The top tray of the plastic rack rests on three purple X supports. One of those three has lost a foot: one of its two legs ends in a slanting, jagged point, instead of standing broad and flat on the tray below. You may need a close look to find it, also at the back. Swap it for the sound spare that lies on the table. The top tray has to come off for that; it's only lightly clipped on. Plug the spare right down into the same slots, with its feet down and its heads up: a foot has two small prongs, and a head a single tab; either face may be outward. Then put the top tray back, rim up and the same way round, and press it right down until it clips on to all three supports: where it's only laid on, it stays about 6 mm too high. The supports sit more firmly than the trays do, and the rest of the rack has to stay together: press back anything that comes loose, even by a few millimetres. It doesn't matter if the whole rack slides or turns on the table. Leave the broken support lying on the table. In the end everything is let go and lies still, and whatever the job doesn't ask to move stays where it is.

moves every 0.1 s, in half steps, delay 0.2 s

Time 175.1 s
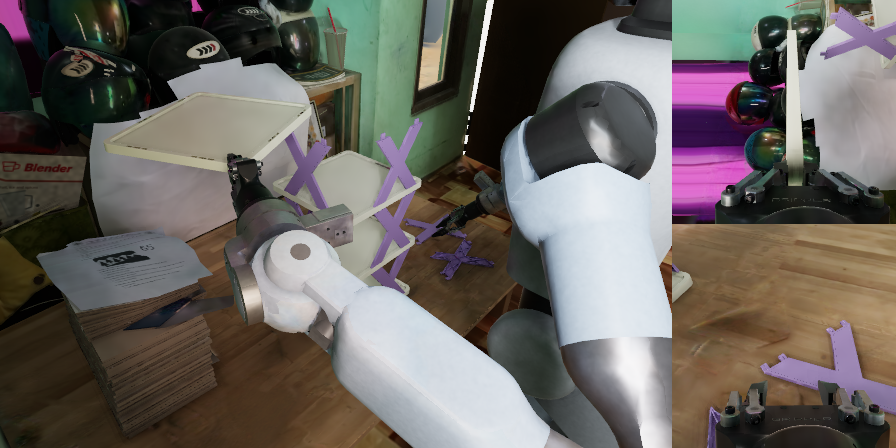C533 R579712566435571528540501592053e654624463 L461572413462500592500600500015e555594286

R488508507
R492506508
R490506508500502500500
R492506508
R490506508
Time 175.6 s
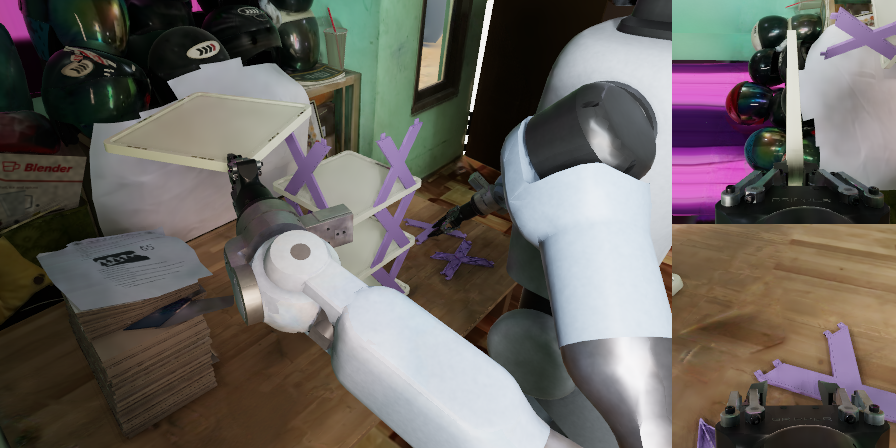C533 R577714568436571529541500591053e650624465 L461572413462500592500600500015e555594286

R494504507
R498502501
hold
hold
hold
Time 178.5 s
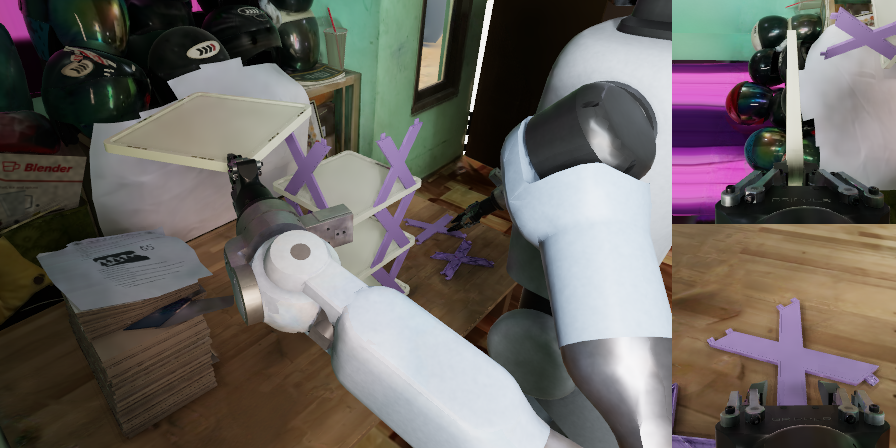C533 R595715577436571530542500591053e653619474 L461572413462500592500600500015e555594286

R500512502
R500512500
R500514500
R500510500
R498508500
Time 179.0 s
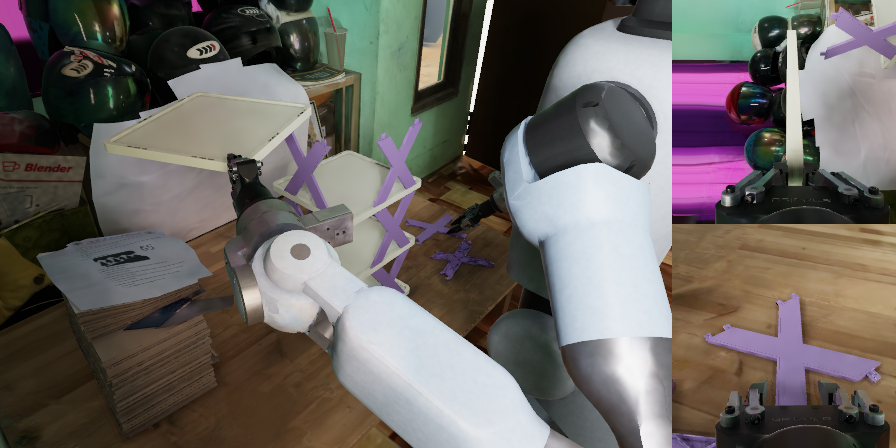C533 R595718578436571530542500591053e652618476 L461572413462500592500600500015e555594286

R498508500
R498510500
R498510500
R498510500
R498510500
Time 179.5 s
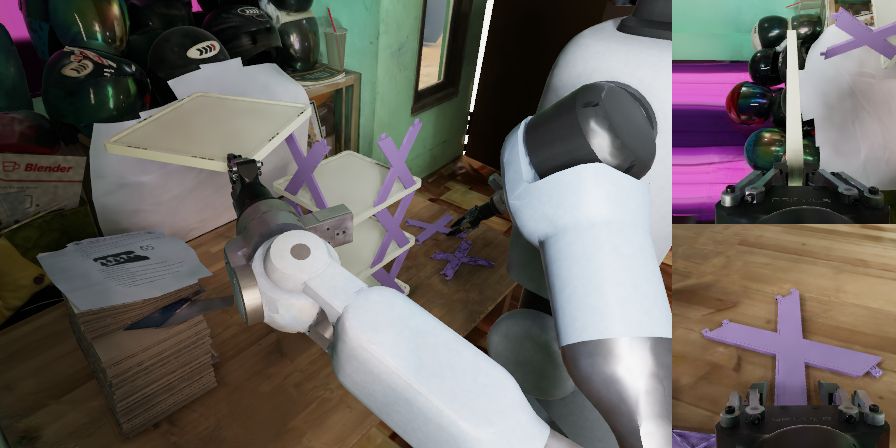C533 R595720578436571530542500591053e650618478 L461572413462500592500600500015e555594286

R499512498
R500500500
R500500500500500500500
hold
hold
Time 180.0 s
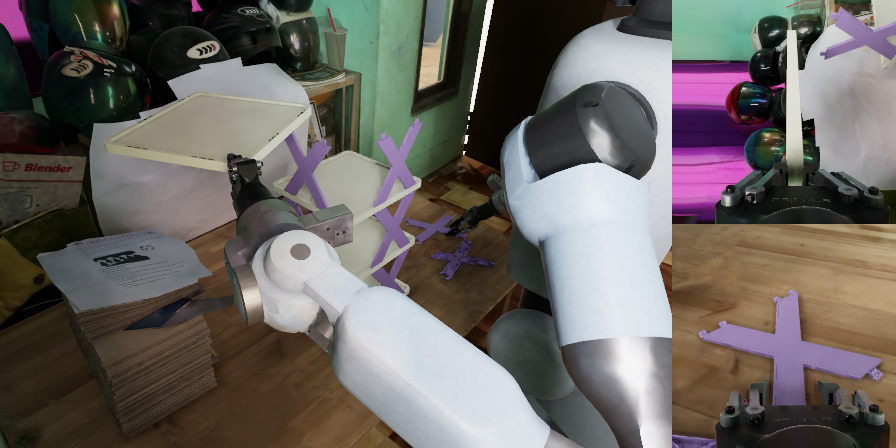C533 R594720578435570530542500591053e649618479 L461572413462500592500600500015e555594286

R500500500500500500460
R500500500500500500460
R502500500500500500460
R502500500500500500469
R500500500500500500469
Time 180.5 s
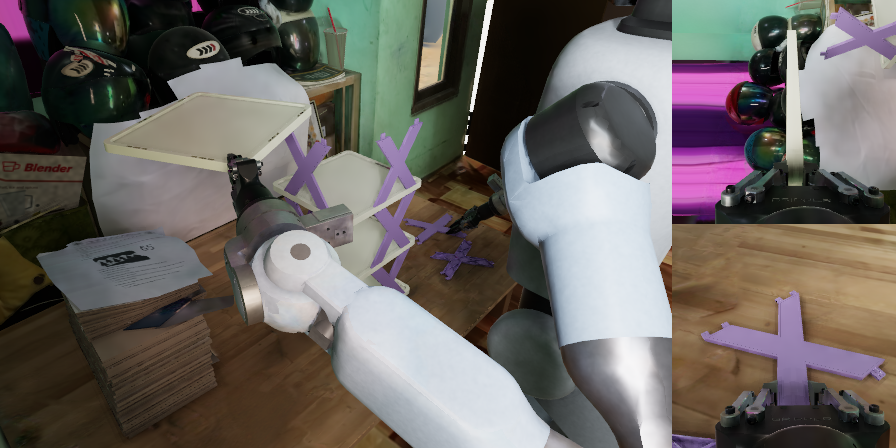C533 R594720578435570530542500591031e650618478 L461572413462500592500600500015e555594286

R500500500500500500469
R497476497503498495490
R491450496508496492490
R463416489517490488490
R440398484523486483490
R417392477524484483490
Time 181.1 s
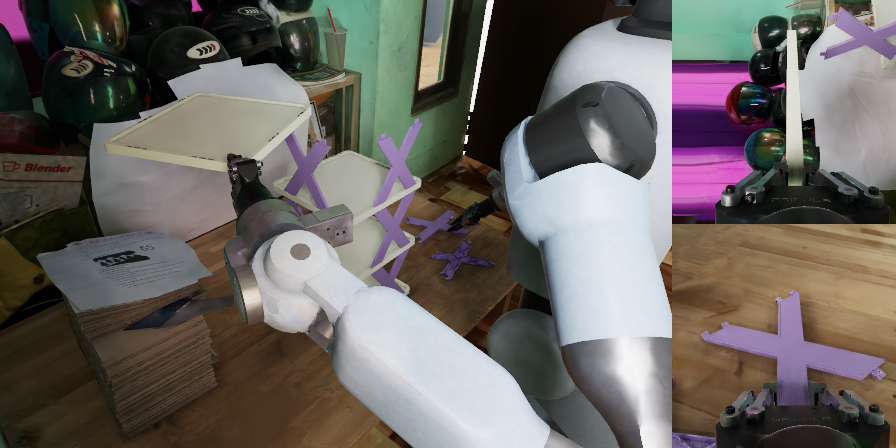C533 R594713577440573532541493591031e655620472 L461572413462500592500600500015e555594286

R410398471523482483490
R406408464521482482490
R405410466521482482490
R403412465519480482490
R406410470519478482490
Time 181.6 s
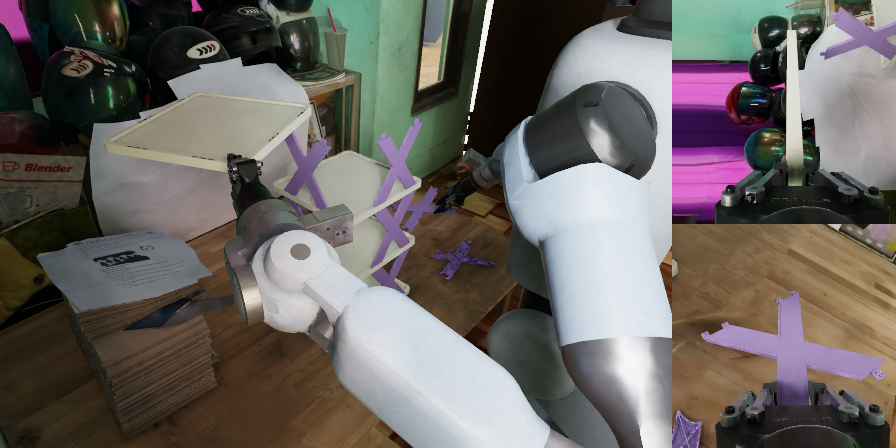C533 R576691571450578538525471592031e661621466 L461572413462500592500600500015e555594286

R410400481521476480490
R415400484521474478490
R422398490519472480490e471480555
R429400496519470482490e465480553
R436400502518470484490
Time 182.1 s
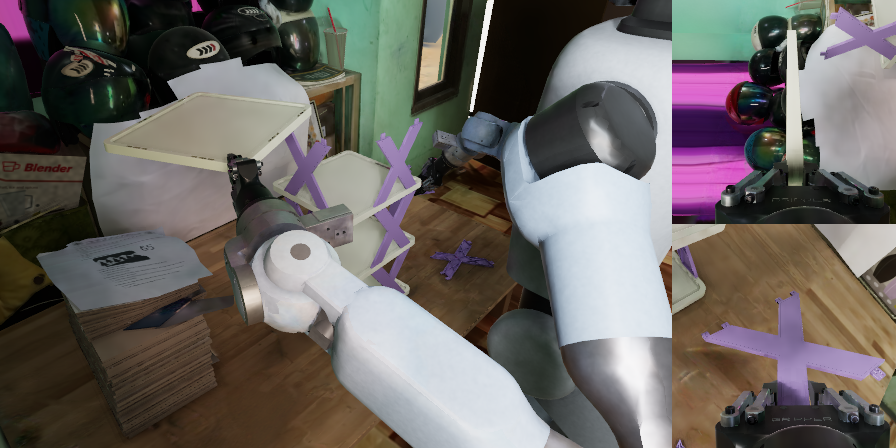C533 R557670566458581542498453588031e658616475 L461572413462500592500600500015e555594286

R442402503519470482490
R447404508518470484490
R447406508518468486490e459472546
R456408512518466486490e460476540
R455408510515466489490
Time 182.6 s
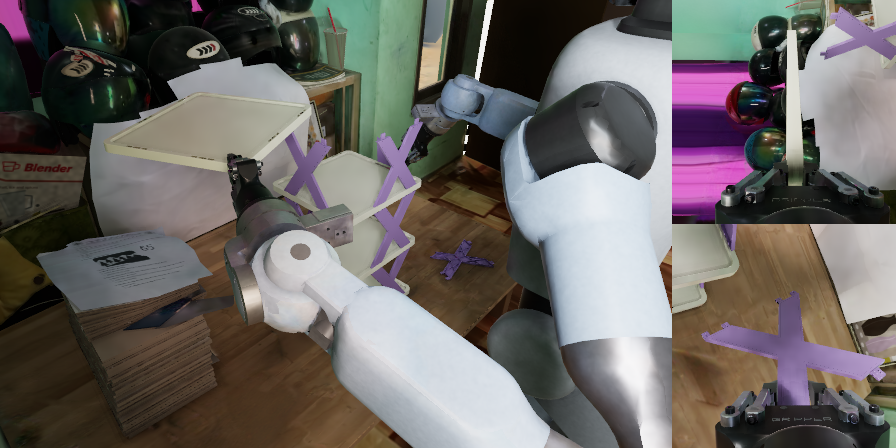C533 R544647568461581544467443575031e651608490 L461572413462500592500600500015e555594286

R461408518517468490490
R465414519517468490490
R466418515516466491490
R466420513516466493490
R467424509516466493490e497446540
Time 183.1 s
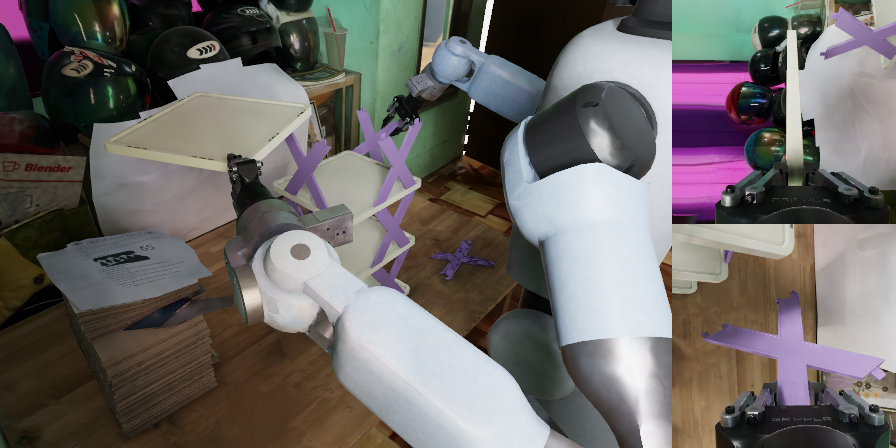C533 R534625571455579542441438552031e645599500 L461572413462500592500600500015e555594286

R466428504515466495490e499444539
R467430502517466496490
R464434498517466496490
R461436489517466498490
R460438485516466500490
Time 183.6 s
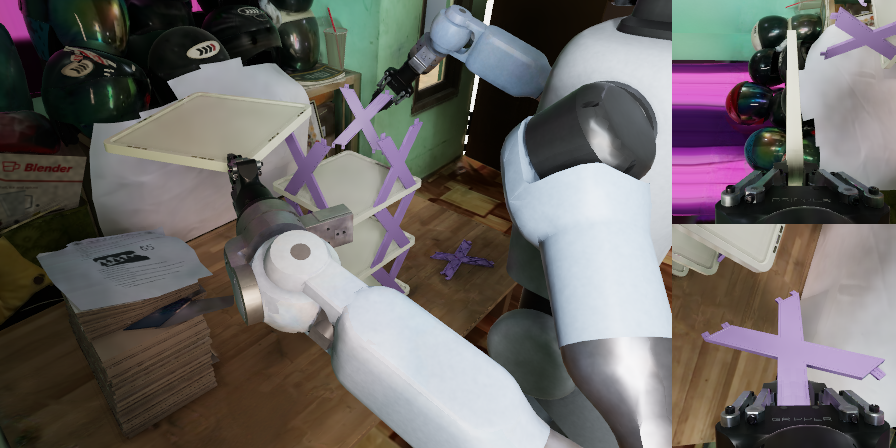C533 R525608572446575538426436522031e643588508 L461572413462500592500600500015e555594286

R456446475518466500490e498468516
R456450469518466502490e499470514
R455464455518470500490
R453472446516472502490
R459480447512476501490
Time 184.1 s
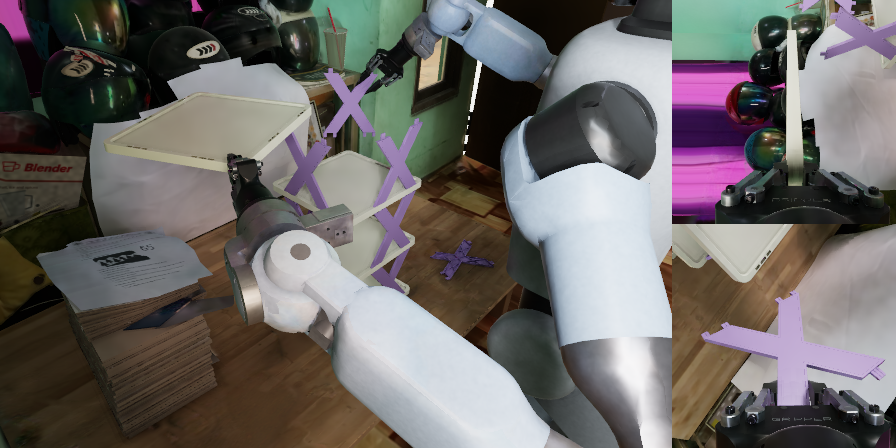C533 R515595566436569533425435490031e640582511 L461572413462500592500600500015e555594286

R463488448510482502490
R459494439512482503490
R456502426512480501490
R473502449506486499490
R473502450508484502490
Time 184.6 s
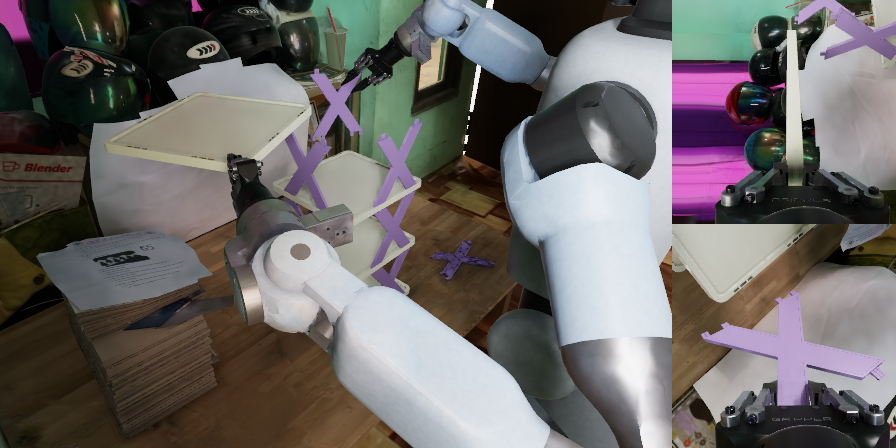C533 R505592552430565528429437470031e638583511 L461572413462500592500600500015e555594286

R471504450510484502490
R470510444508484502490
R474508453508486502490
R483506467506490501490
R486510472506488501490
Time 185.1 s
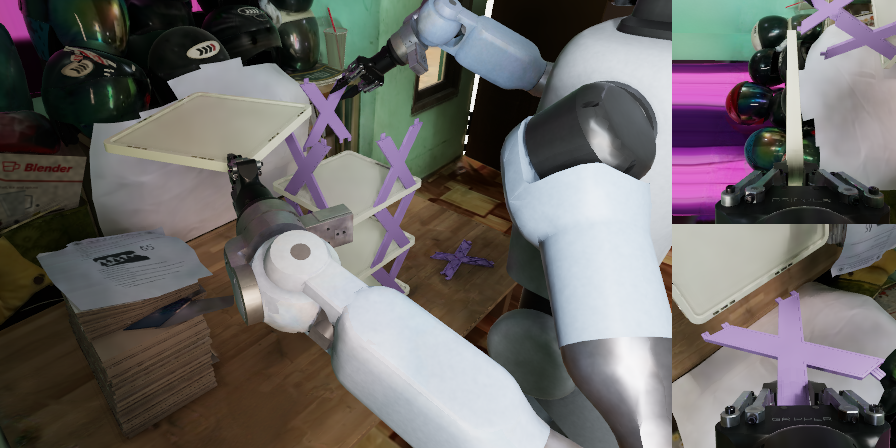C533 R499593542426562525434438457031e637585510 L461572413462500592500600500015e555594286

R489510477506488501490
R492514480506490499490
R493510484506492499490
R493508484504492501490
R495508485504492501490e513488505
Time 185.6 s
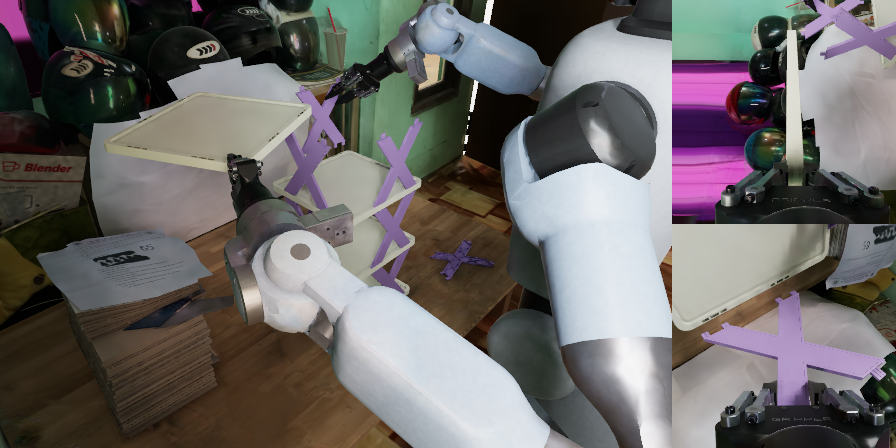C533 R496595538423560522438440449031e637586510 L461572413462500592500600500015e555594286

R497508487504494501490e513484507
R494504488504494501490
R494502488504494501490
R498502491
R499502494
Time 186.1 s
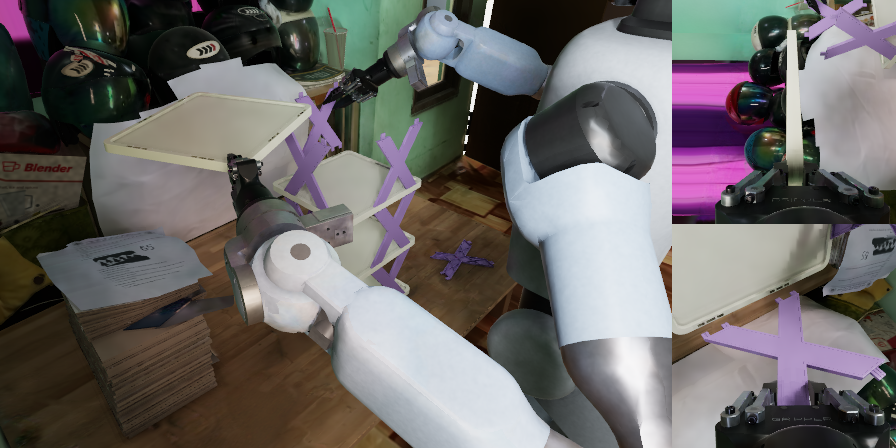C533 R495597535421559520442441444031e639584510 L461572413462500592500600500015e555594286

R499502494
R501502496
R501502496
R501500496
hold
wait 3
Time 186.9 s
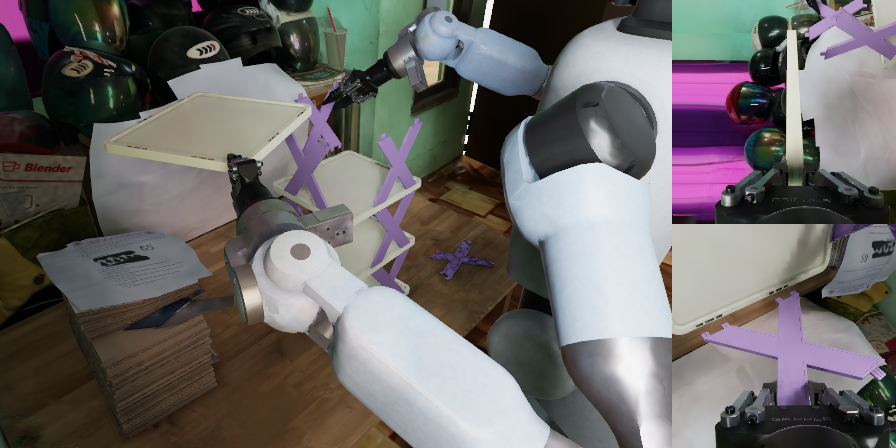C533 R495597535421559520442441443031e640584510 L461572413462500592500600500015e555594286

R500504500
R500508500
R500514498
R502516500
R500516500e508494502
R500516500e507492504
R500514502
R500514502
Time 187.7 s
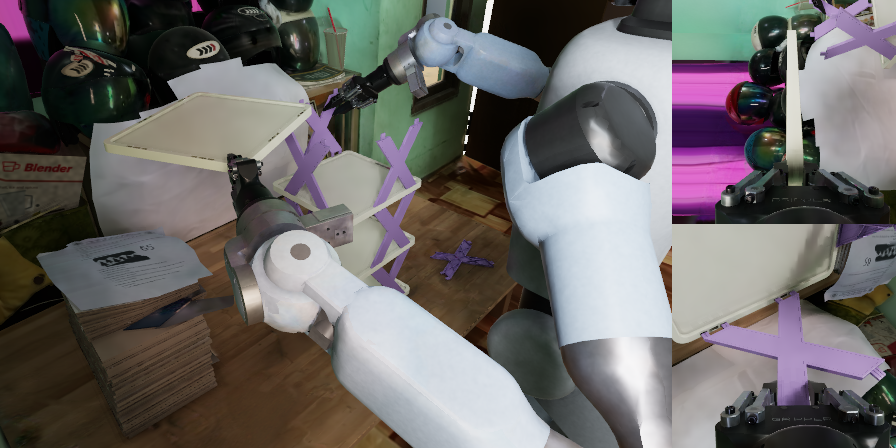C533 R495601534421559519442441443031e641585510 L461572413462500592500600500015e555594286

R500516502500502498490
R500518500
R500518500
R500522500
R502526499
